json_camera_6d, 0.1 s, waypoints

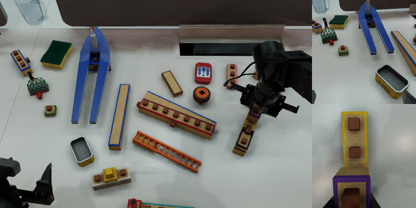R 280 13 801, 12 36 92, 89 38 -26, 31. L -279 135 633, 14 -62 77, 99 11 -8, 89. Camera 719, 0 -57 -82
{"right": {"position": [0.280, 0.013, 0.801], "rotation": [0.449, -0.849, 0.278, 0.886, 0.382, -0.264], "gripper": 0.031}, "left": {"position": [-0.279, 0.135, 0.633], "rotation": [0.037, -0.777, -0.628, 0.990, 0.114, -0.082], "gripper": 0.089}}

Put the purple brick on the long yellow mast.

{"right": {"position": [0.280, 0.014, 0.801], "rotation": [0.441, -0.853, 0.281, 0.891, 0.376, -0.255], "gripper": 0.000}, "left": {"position": [-0.279, 0.135, 0.633], "rotation": [0.037, -0.777, -0.628, 0.990, 0.114, -0.082], "gripper": 0.089}}
